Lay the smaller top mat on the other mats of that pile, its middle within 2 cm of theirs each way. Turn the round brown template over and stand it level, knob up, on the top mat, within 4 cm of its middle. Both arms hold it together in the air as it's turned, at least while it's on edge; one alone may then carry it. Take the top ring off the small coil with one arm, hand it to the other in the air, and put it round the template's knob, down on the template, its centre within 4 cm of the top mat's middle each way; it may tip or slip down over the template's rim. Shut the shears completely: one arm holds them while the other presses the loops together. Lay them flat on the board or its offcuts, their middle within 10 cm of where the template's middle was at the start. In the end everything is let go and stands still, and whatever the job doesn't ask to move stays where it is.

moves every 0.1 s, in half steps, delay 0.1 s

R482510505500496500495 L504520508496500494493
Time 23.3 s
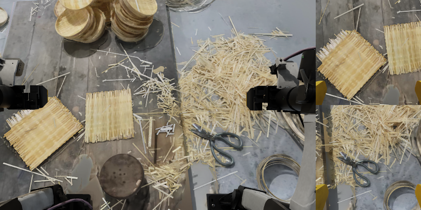C565 R580651326498590544600502502094 L399649330497587549600502502094

R465520512500494500495 L509540518491502486493
R423540524502486500486 L522582537485504473480
R395552529504484502488 L531612556480504459483
R377560530502482502482 L537634560473504449475
R377562528502484502487 L541638562473504443482
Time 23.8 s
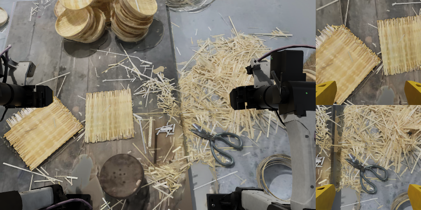C565 R565659332491589544599502515075 L402665336509591540600490500066

R380564532502486500482 L545634560475504441475
R380572534500486500488 L547630560475502441483
R380576536498486498482 L549628560475502441481
R380576534498486498487 L547628560475502439488
R378576536498484498482 L545620556477502443494
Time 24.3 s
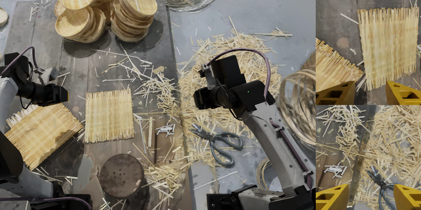C565 R537672341482588544595503533044 L409697349540590519591458504028

R378576536500484498488 L539608556481500447500
R378576536500482498482 L529574553494500462500
R376572536502480498488 L521548549507500474500
R372562541504480498485 L514530537511500483500
R364548549508478502490 L512528531511500489500
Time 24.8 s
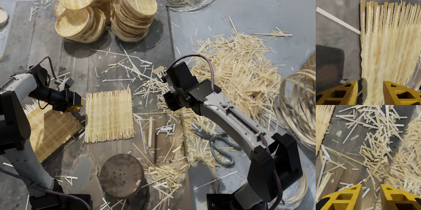C565 R510692348476589539588503547015 L415721354561579505578439514025

R363540553510478503488 L509526520508500492500
R363542553510476503493 L509526510504500494500
R358546551510474501500 L508520502502500492500
R354548548508472504500 L506516502500500494500
R366546543508472504500 L506510502500500494500
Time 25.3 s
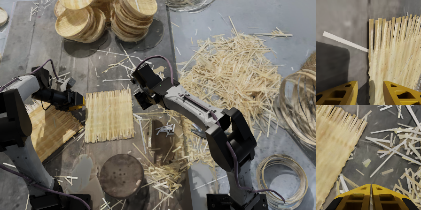C565 R483706358471588536580502560000 L415726357562578508577438511025

R380544538508474504500 L506508504502500494500
R415540526508480504500 L506506504502500494500
R443538513506486504500 L506506504502500494500
R466534506504490504500 L508506502500500494500
R472530505504494506500 L508506502500500494500
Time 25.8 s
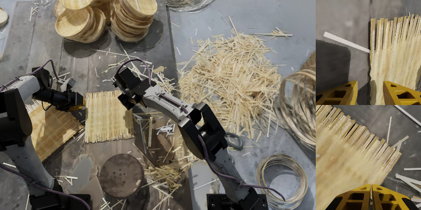C565 R467719364467588535573500569000 L415726357562578508577437511025

R480526499502494504500 L506504502
R489532491 L504504502
R495542484498494498500
R499546482496494498500 L500504500
R497540482496496498500 L498504500
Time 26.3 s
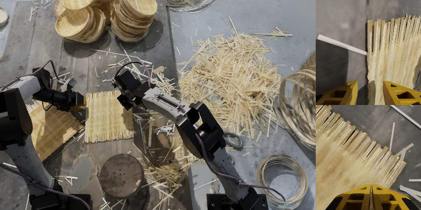C565 R466722366464585538572500569000 L416726357564576509575435511025

R497534484496496498500 L498504500
R493526486 L498504500
R493522488 L498504500
R495522486 L498504500
R495522486 L498504500
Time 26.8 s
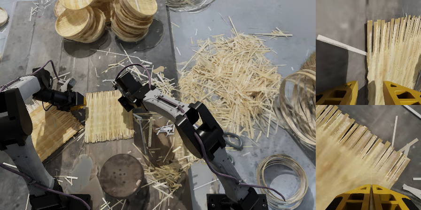C565 R466724365464586538572500569000 L416726357565576509575435512025

R495522486 L498504500
R495522486496496498500 L498504500
R495522486496496498500 L496504500
R497522488496496498500 L496504500
R499520488496496496500 L498504500
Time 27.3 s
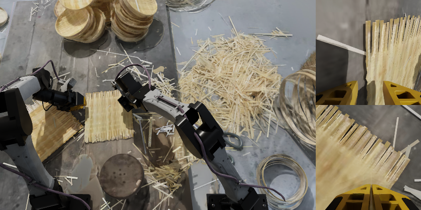C565 R465724365464585538572500569000 L416726357565576509575435512025

R499520488496498496500
R499520488496498496500
R499520490 L502504500
R501518490 L506502500
R501518490 L512502501
R499518490 L520502503500498502500
R499518490 L524502501
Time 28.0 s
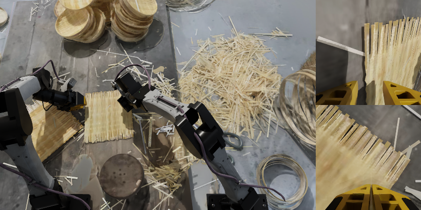C565 R465724365463585538572500570000 L417726358565576509575435512025

R499518490 L528502497
R499518490 L526500493
R499518490 L526500491496500502500
R499518490 L528498491498502498500
R499518490 L529494488499504490500
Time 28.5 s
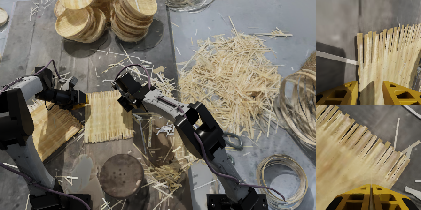C565 R465724365463585538572500570000 L418726359565575512574434514025

R501518490 L529490488501504482500
R499518490 L529486488503506476500
R499518490 L531484488502506470500
R499518490 L530484490503506474500
R499518490 L530486492503506480500
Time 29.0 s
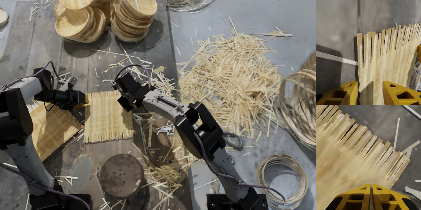C565 R465724365463585538572499570000 L418726359569571513570430513025

R499518490 L530486492501506484500
R499518490 L530486492499506486500
R499518490 L500500500500500500500
R499518490
R499518490
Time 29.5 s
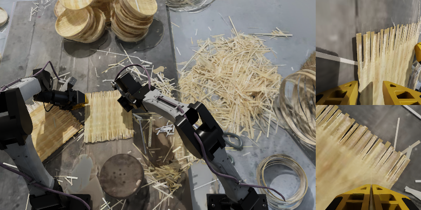C565 R465724365463585538572499570000 L419726359570570514569428512025

R499518490 L502500496
R501518490 L502500496
R499518490 L502500496
R499518490 L502500496
R499518490
R499518490
R499518490
R499518490
R499518490
R501518490 L506500498
R499518490 L508500500
R499518490 L514498499
R499518490 L520498499
R499518490 L520498499
R499518490 L524498499
R499518490 L528496499
R499518490 L528496499
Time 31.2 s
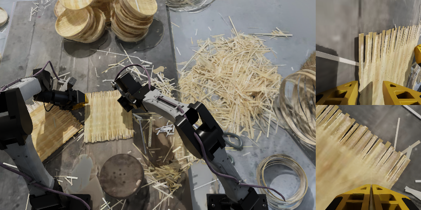C565 R465724365463585538572499570000 L419726360570570514568429515025

R501520490 L528494497502506500500
R499518490 L528492497502506500500
R499518490 L528490497504506500500
R499518490 L500500500500500500500
R499518490
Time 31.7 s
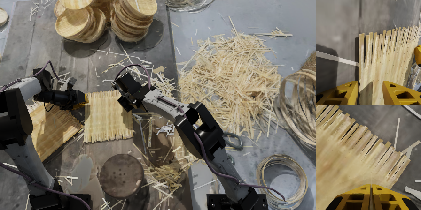C565 R465724365463585538572499570000 L419726360570570514568429516025

R499518490
R499518490
R499518490
R499518490
R501518490
R499518490
R501520490
R499518490
R499518490
R499518490
R499520490 L504496500502502496500
R499520490 L506492500502504492500
R499520490 L510486501503506482500
R499520490 L514480503507510476500
R499520490 L520474505508510470500
R499520490 L524470505510512467500
R499518490494498498500 L528462507512510467500
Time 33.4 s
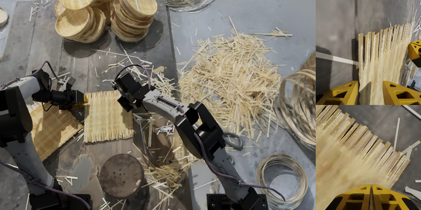C565 R465724365463585538571499570000 L419725359576564512562423514025

R499518490494498498500 L534456508514508467500
R499518490494498498500 L537448514514504467500
R499518490494498496500 L537440518514502467500
R501516490494498496500 L535436522516502469500
R499514490 L531434524520502469500
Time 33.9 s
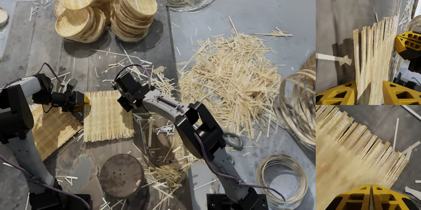C565 R465724365463585538571500570000 L423723357586551509549414515025

R499500490 L525442525521502473486
R499484490 L521450525521500475486
R501468490 L515452525521500479483
R503452488 L509454524519500481489
R511420481 L505444524517500487500
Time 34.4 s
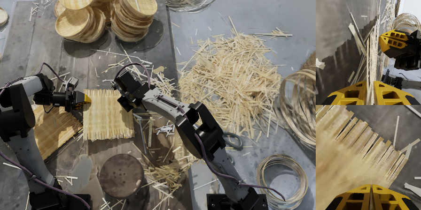C565 R466723364465586536571500570000 L426718358592538510536408512004

R519388475 L501446520514500495500
R521354475506500508500 L499434518512500499500
R519322483515502513500 L499424516514498499500
R516318499519504517500 L497422518516498501499
R512334507519504517500 L497420518518500501499
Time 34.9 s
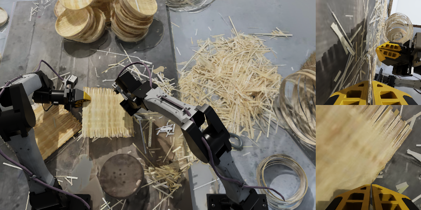C565 R471715355470591528570501572000 L427714358594534509532406514002

R509378512517504513500 L497426520520500501499
R505408516515504511500 L497436520522498503499
R503414518515506511500 L497442518522498503499
R503414518515506511500 L497442518520498503499
R503414520515504511500 L499446516518500501499
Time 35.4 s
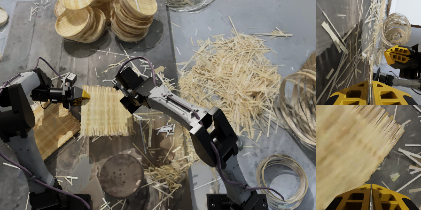C565 R472708354468590529569501572000 L427711358594534509532406514002

R501414520517504513500 L499450516518500501499
R501416520517504513500 L499454516518500501499
R501428520515504511500 L499466510514500501499
R501456518510504507500 L500480506508500500499
R501484514504504502500 L500494502
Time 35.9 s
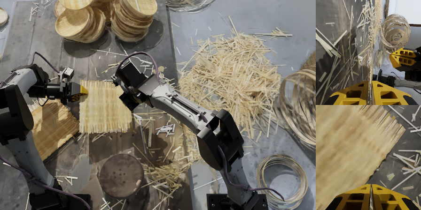C565 R472698354464587533569501572000 L427705360593534512534406507002

R501498510
R500500508
R504508504
R504512502
R504512502
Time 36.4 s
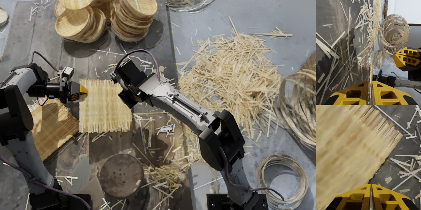C565 R471696356463586535570500572000 L427704361593534512533406505002

R502512502
R502512502
R502512500
R502512500
R500512500
R500510500
R500506500
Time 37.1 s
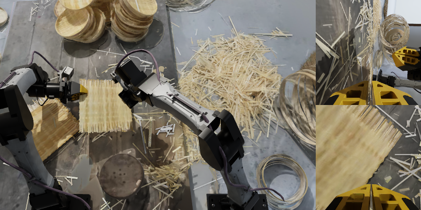C565 R471696356464586535570501571000 L427704361593534512533406505002

hold
hold
hold
R502500494506494502514 L492504492500492500499
R503502488510490503506 L483504485500486500499
R514510465522476503505 L462502460496470498499
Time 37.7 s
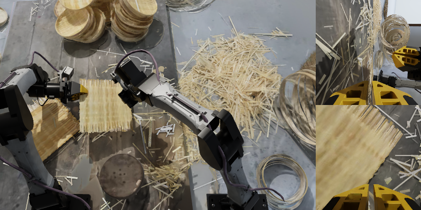C565 R471697357463586536570500571005 L427705361593534513534406504002

R525502441532462502500 L435492443494456496499
R526484425544450504510 L412486428490440495499
R524478417552444503507 L406490421486432493499
R521490407552438501510 L407494411481428487499
R521504399552436497507 L407498407479426483499
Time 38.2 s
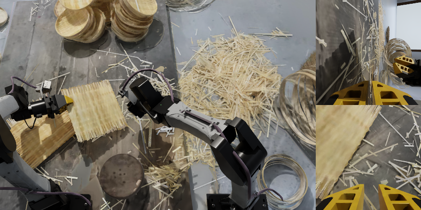C565 R475699350450571549556484581016 L411705350582534546535407507002

R521512397552434497510 L409504405479426481499
R519510395552432497507 L409506407481426481499
R516510393554432497510 L409510409485426483499
R516510393554432499507 L407512409487426485499
R516512391554432499510 L407516409489426487499
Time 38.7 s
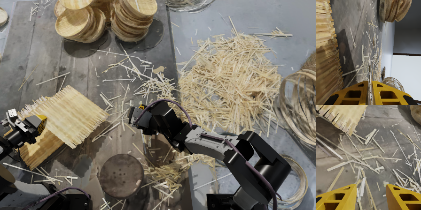C565 R480700336430551551528454584032 L389704331550532580522405524002

R518514389554430499507 L407518409489426489499
R520514391556430499510 L413520414491430488499
R520514389556430499507 L420520420491436488499
R524518393556432499510 L443520439491450488499
R528526392554434499507 L464520456493464490499
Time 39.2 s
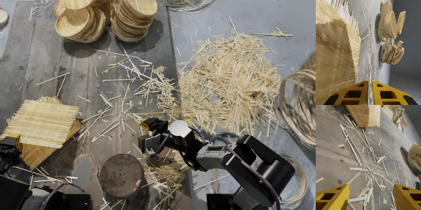C565 R482700320412531536501425567048 L369704314509531595506405531002

R530536390554434497507 L485518475494478492499
R532538388552434497500 L497520484494486492499
R532534388554432499500 L503518490496490494499
R532530388554432501500 L503518490496492496499
R532526386556432503500 L503518490496492494499
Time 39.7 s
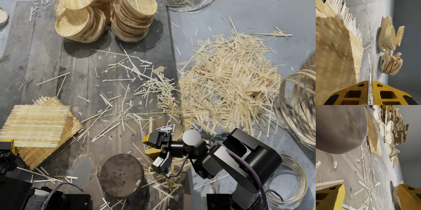C565 R487704306403520512485407534057 L365705311501532595501405532002

R534522386556432505500 L503516490494494496499
R533516402546442506500 L504512492496494498499
R530512418536454506500 L502508496
R523510439522468505500 L502506498
R520508453512478501500
